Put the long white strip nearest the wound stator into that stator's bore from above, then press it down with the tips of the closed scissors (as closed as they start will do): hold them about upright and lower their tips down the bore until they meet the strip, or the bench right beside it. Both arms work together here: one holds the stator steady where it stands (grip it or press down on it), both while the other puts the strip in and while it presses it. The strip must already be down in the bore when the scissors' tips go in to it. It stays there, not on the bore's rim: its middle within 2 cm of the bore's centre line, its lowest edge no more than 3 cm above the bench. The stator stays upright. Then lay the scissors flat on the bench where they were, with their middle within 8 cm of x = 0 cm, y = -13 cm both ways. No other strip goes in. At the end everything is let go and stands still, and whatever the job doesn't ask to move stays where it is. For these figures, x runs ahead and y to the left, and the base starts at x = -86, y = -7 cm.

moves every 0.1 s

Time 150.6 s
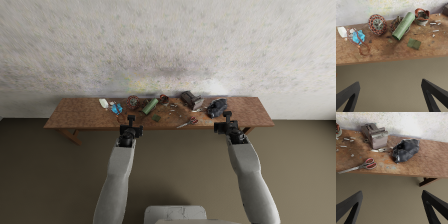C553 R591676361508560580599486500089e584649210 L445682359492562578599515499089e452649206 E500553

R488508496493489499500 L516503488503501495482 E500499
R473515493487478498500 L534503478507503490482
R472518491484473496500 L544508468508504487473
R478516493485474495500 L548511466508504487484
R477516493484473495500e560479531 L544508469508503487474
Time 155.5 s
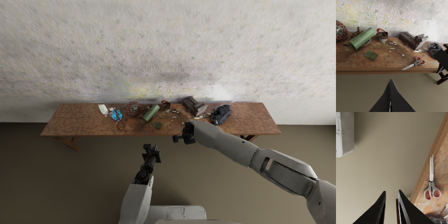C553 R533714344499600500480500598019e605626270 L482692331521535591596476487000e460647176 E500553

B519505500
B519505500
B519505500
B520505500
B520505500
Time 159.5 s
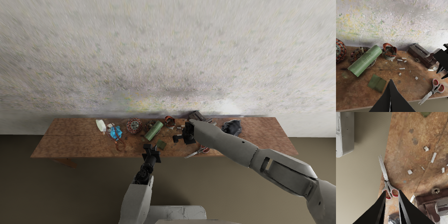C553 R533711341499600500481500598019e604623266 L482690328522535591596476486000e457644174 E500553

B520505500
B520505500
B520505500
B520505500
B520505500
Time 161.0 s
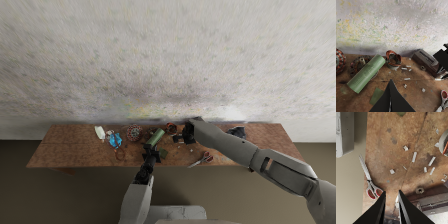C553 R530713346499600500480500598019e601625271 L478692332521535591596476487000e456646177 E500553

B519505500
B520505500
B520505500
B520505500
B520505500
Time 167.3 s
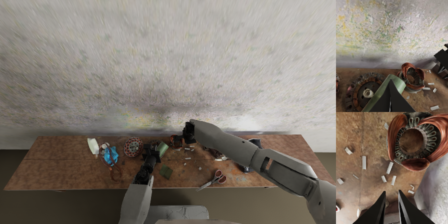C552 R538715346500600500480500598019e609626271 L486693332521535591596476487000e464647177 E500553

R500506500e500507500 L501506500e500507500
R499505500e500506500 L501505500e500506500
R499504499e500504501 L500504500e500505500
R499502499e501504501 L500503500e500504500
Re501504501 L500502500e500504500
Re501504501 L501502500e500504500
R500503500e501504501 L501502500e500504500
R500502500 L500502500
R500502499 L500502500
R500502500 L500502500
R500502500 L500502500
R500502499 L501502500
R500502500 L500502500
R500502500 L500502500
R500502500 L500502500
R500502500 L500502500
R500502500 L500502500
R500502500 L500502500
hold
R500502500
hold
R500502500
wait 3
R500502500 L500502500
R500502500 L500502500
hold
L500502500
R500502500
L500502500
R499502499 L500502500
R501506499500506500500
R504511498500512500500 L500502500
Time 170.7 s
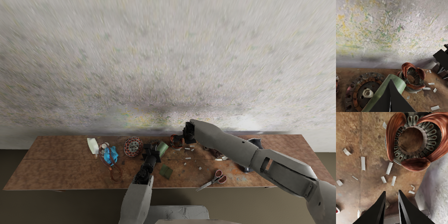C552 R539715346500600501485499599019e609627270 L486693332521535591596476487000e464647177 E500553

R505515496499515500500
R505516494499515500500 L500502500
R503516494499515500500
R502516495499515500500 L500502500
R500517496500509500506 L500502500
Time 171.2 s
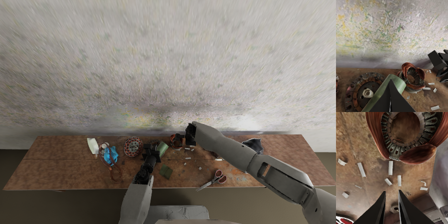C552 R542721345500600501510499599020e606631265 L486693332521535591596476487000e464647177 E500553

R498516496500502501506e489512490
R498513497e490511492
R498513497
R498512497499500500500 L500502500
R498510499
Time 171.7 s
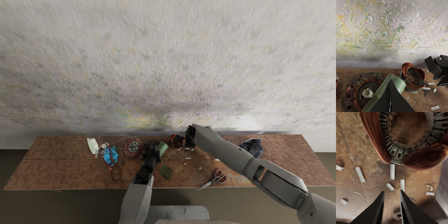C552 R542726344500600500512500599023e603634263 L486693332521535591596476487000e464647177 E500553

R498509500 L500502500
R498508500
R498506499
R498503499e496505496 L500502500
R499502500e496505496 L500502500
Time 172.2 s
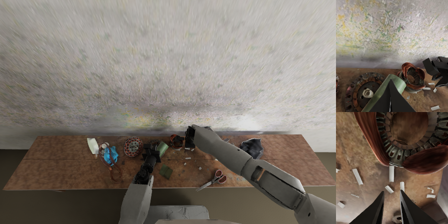C552 R542728345500600500513500599023e601635262 L486693332521535591596476487000e464647177 E500553

R498503499 L500502500
R498503498 L500502500
R498502499
R499502500
R499502500
L500502500
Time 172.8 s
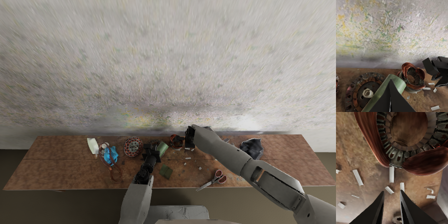C552 R542728345499600500512500599023e600635262 L486693332521535591596476487000e464647177 E500553

hold
hold
R500502500
hold
L500502500
hold
L500502500
hold
hold
hold
L500502500
L500502500
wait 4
R500511500
R500519499 L500502499
R500519498 L500502500
R498517497
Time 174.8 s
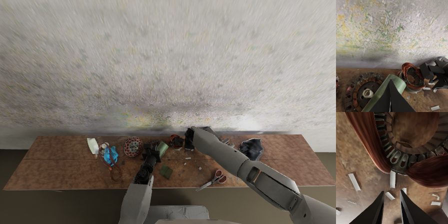C552 R542734344500600500512500599024e597636261 L486693332521535591596476487000e464647177 E500553

R499516499 L500502500
R499515500
R498512499 L500502499
R499512498
R499512499
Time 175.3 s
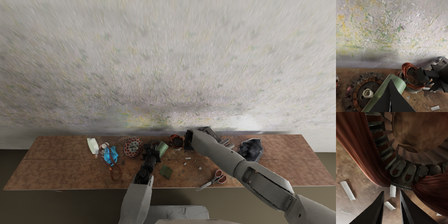C552 R542739344500600500511500599024e593637261 L486693332521535591596476487000e464647177 E500553

R499512500e489506496
R499511499e489506496
R497510497
R498508497
R499506498
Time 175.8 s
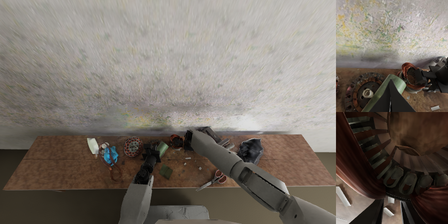C552 R542742345500600500512500599024e590638261 L486693332521535591596476487000e464647177 E500553

R500505499
R500504498 L500502500
R500504498 L500502500
R500503498 L500502500
R499503498
R500504498
R501504498 L500502500
R501504498 L500502500
R501504498 L500502500
R501504498
R500503499 L500502500
R500500500
hold
hold
R500502499 L500502500
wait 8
L500502500
L500502500
hold
L500502500
hold
hold
L500502500
L499502500
L500502500
hold
hold
hold
hold
L500502500
hold
hold
hold
R500502500 L500502500
R500502500
R500502500500500499495
R500502500500500499495 L499502500
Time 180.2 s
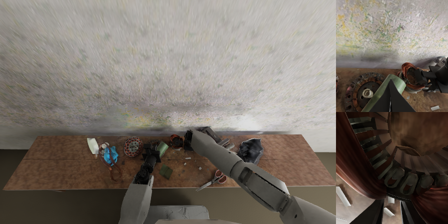C552 R542742345500600500512500599021e590638261 L486693332521535591596476487000e464647177 E500553

R500502500501500500495
R501502502501500500495
R501503501501500500495
R500502501500500500495
R501501501500500500495
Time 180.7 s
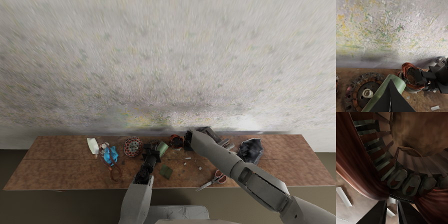C552 R542742344500600500512500599013e590638261 L486693332521535591596476487000e464647177 E500553

R500501501501500500495
R501501502501500500495
R501502501500500500495
R500502500500500500495
R499501501500500500495 L500502500
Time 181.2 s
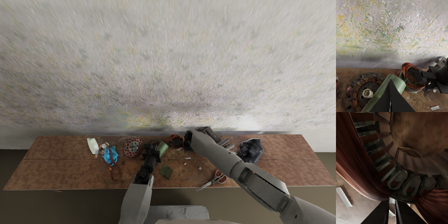C552 R542742344500600500512500599008e590638261 L486693332521535591596476487000e464647177 E500553

R500502500500500500495
R500502500500500500508
hold
hold
hold
L500502500
L500502500
hold
hold
hold
hold
hold
hold
L500502500
hold
L501502500
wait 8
L500502500
hold
R500487501
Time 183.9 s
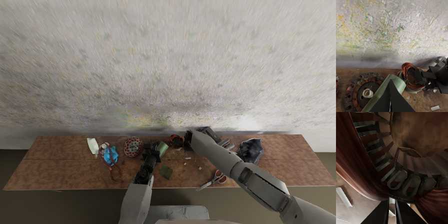C552 R541742344500600500512500599008e591638261 L486693332521535591596476487000e464647177 E500553

R501472501 L500502500
R504458505501498503500
R510454510502497505500 L500502500
R502462513501498505500 L522511497
R489472513501498504500 L544520494
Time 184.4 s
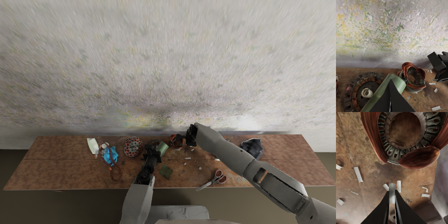C552 R542724347494600501509500600008e601636261 L489695331520535591597478487000e464647177 E500553

R468485510501498503500 L559526492e520503505
R468493503e481505505 L538515496e502504506
R478499498e486506501 L509504501e485504507
R475501499 L508509503
R485502501e487503504 L512509501e493504508
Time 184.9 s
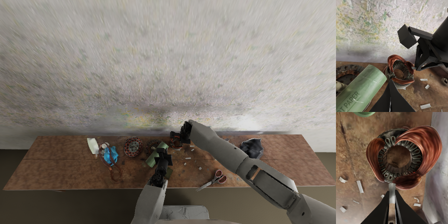C552 R531721349491600501507500600008e595636263 L504702329520535592597477488000e466648180 E500553

R493501502e493502502 L517506499e490504507
R477497504500500502500 L519515505
R480498503e486502505 L504516508e494506515
R484497502e490502504 L501510506e487505514
R477498503 L516512507
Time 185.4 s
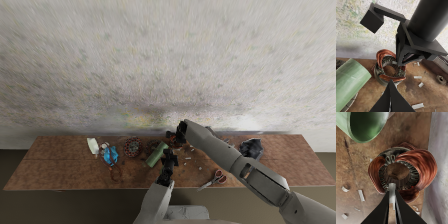C552 R523720350489599500506500600008e590636265 L512707330522535591596476487000e464650186 E500553

R483499503e485501505 L511515506e497505516
R488498504 L512530515
R492498500 L514535526
L509539534
L510527534
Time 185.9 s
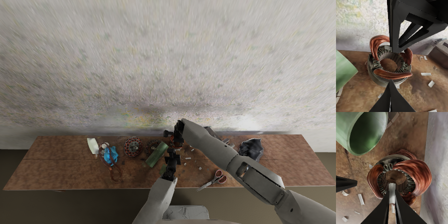C552 R520720351489599501507500600008e587636266 L517724338521536591596477487000e468652199 E500553

L509510522
L504502510
L500501502
L499504498
L498504499
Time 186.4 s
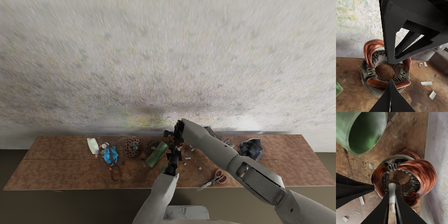C552 R520720351490599501507500600008e587636266 L520724343521534591596476486000e471652205 E500553

L499503500
L499502500
hold
hold
R501502500
R501502500
R500502500
hold
hold
R501502500
R500502500
hold
hold
R501502500
R501502500
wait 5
L501500503
L502499506
L502498508
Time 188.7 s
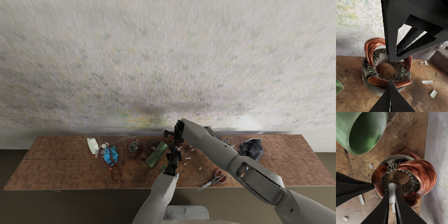C552 R520720351490599501507500600008e587636266 L520724343521535591596476487000e471652206 E500553

L502496510
L502496510
L503497510e495502510
L503498507e493502509
L502498505
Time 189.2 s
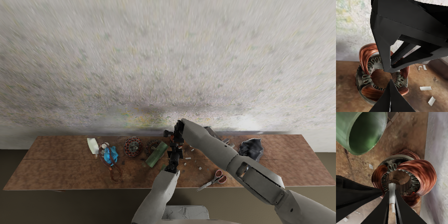C552 R520720351490599501507500600008e587636266 L521722347522535591596476486000e470652209 E500553

L498500503
L498501502
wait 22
L500503500
L499506500
L499507500
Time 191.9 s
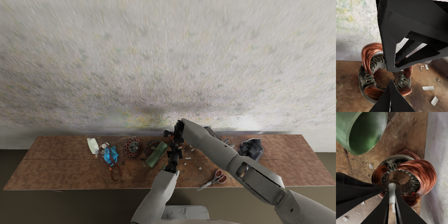C552 R520720351490599501507500600008e587636266 L520724346521535591596476487000e470652210 E500553

L500505501
L500504501
L500505501
L500505500
L500505500
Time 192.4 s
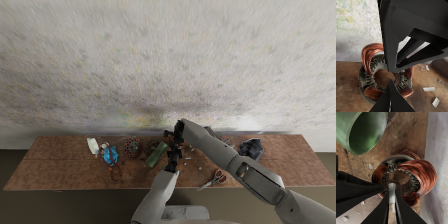C552 R520720351490599501507500600008e587636266 L520724347522534592596476486000e470652210 E500553

L500506499
L500507499
L500506499
L499507499
L499507499
L499506499
L499507498
L499507498
L499507498
L499506498
L499506498
L499506498
L500506499
L500506499
L499506498
L499505498
L499506498
L499505499
L500504499
L500504499
L499504499
L499504499
L500504499
L500503499
L500503499
L500503500
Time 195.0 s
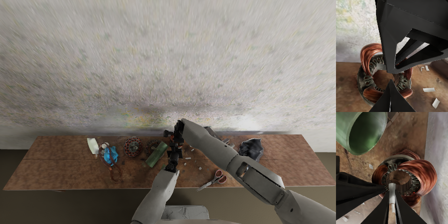C552 R520720351490599501507500600008e587636266 L521724348522534592596476486000e470652211 E500553

L500503500
L500503499
L499504499
L499504499
L500503500
L500503499
L500503499
R501506505 L500503499
R502509509 L500503500
R502509510 L500503500
R498507507 L500502499
R496507503 L499503499
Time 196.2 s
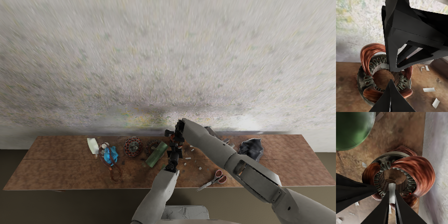C552 R522723353491600501507500600008e585636267 L521724348522534592596476486000e470652211 E500553

R495508500 L500503499
R497509500 L500503499
R498509500 L500503500
R498507500 L500503500
R497504500 L500502500
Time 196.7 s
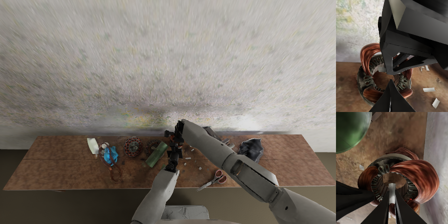C552 R522726354491600501507500600008e582636267 L521724348522534592596476486000e470652211 E500553

R497502500 L500503499
R497501500 L499502500
R498501500 L500502500
R498501500 L500502499
R498501500 L500502499
hold
hold
L500502500
L500502500
L500502500
L500502500
L500502500
L500502500
L500503500
L500503500
L500502500
L500502500
L500502500
L500502500
L500502500
L500502500
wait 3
R500505500
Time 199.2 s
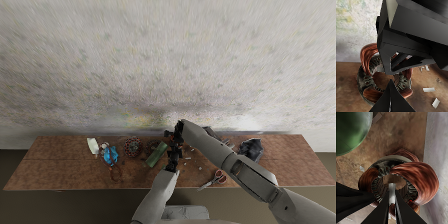C552 R521726354490600501507500600008e582636267 L521724348522534592596476486000e470652211 E500553

R500508500 L500501500
R499507500
R499507499
R498508500
R499507500 L500502500
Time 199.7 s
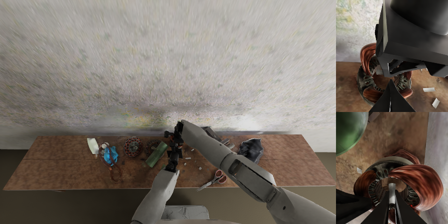C552 R521729354490600501507500600008e580636267 L521724348522534591596476486000e470652211 E500553

R499508499 L500502500
R500508500 L500502500
R499507500 L500503500
R499507500 L500503500
R499508500 L500503500
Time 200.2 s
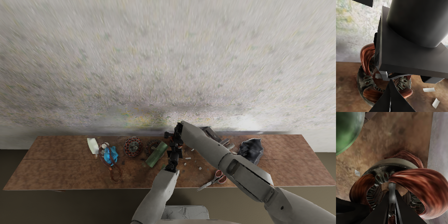C552 R521732354490600501507500600008e578636268 L521724348522534592596476486000e470652211 E500553

R500508500 L500503500
R499508500 L500503500
R499508501 L500503500
R499506501 L500503500
R499503501 L500503500
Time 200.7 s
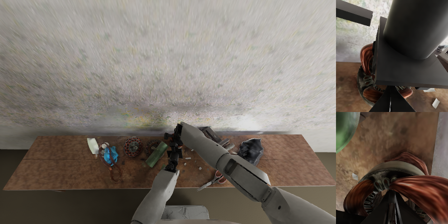C552 R521735354490599501507500600008e576636268 L521724348522534592596476486000e470652211 E500553

L500503500
L500502500
L500502500
L500502500
L500502500
L500502500
L500502500
L500502500
L500502500
L500502500
L500502500
L500502499
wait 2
L500502500
L500502500
L499502500
L500503500
L500503500
L500503500
L500503500
L500503500
L500503500
L500502500
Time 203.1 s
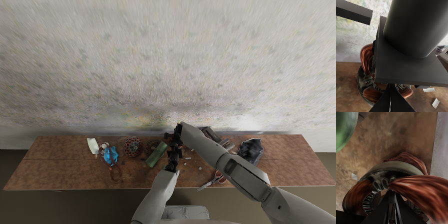C552 R521735354490599501507500600008e576636268 L521724348522534592596476486000e470652211 E500553

R500502500500499500514 L500502500
R500502500500499500507 L500502500
L500503500
R501502499 L500502500
R501502499
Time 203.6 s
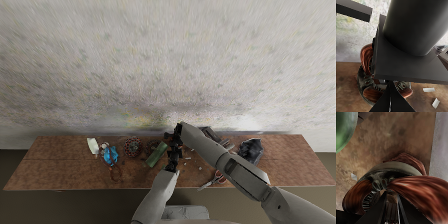C552 R520734354490599501507500600016e577636268 L521724348522534592596476486000e470652211 E500553

R501502499 L500501500
R500502500
R500502500
R502487499
R503473498
R511459499
R523455500
R542464495501498500500
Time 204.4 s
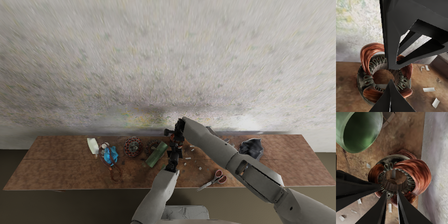C552 R522717353488599500504500600016e589635266 L521724348522534591596476486000e470652211 E500553

R556476490501494501500
R566491482499492501500 L500502500
R551502483498494500500 L500502500
R551504482499493501500 L499503500
R530501488500495502500 L499503500
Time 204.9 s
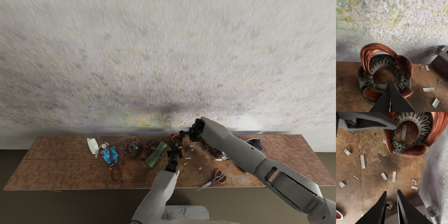C552 R546712347486599499493500600016e612632259 L521724348522534591596476486000e470652211 E500553

R531501477499493503500 L500503500
R539504467499490503500 L500504500
R541510450499489502504 L500504500
R541517440498491501500 L500504500
R529519433498491502507 L500503500
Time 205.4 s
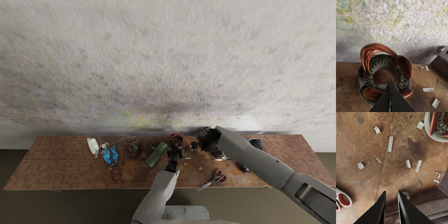C552 R561714328481598496477500597019e630628245 L521724347522533592596476486000e470652211 E500553

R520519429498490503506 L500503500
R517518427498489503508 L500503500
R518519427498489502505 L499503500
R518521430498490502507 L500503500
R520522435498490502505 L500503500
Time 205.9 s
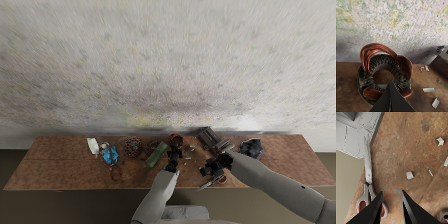C552 R568722295476597490459499591029e644623227 L521724347522533592596476486000e470652211 E500553

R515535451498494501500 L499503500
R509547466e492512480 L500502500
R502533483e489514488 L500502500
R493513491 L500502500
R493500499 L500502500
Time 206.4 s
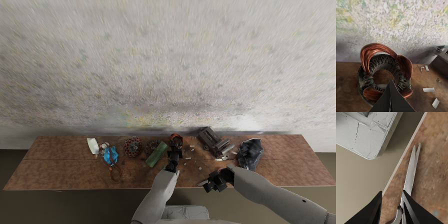C552 R572735282478597487455501589030e644624219 L521724347522534592596476486000e470652211 E500553

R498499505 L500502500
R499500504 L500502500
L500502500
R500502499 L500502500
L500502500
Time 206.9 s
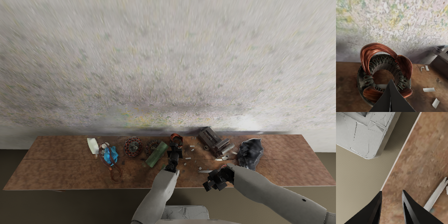C552 R572735283477597488455501589030e644624220 L521724348522534592596476486000e470652211 E500553

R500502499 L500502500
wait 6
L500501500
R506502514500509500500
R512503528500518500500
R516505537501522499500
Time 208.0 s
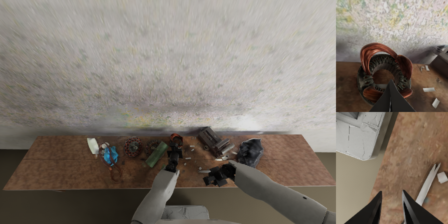C552 R574734291475596492470500595030e643625220 L521724348522534591596476486000e470652211 E500553

R516506535501521499500
R513506532500521500500
R512506531499521500500 L499502500
R507506518499513500500 L500502500
R500504505500504500500 L500502500
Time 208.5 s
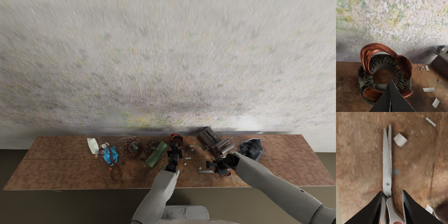C552 R581735306474597501500499600030e639628222 L521724348522534591596476486000e470652211 E500553

R499504498 L500502500
R498503497 L500503500
R499503497 L500503500
R499503498 L500503500
R499503499 L500503500
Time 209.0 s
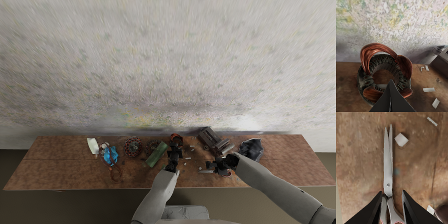C552 R581735305474597500500500600030e639628222 L521724347522534592596476486000e470652211 E500553

R499502499 L500503500
R500502500 L500503500
R500502500 L500503500
R500502500 L500502500
L500502500
L500502500
hold
hold
L500501500
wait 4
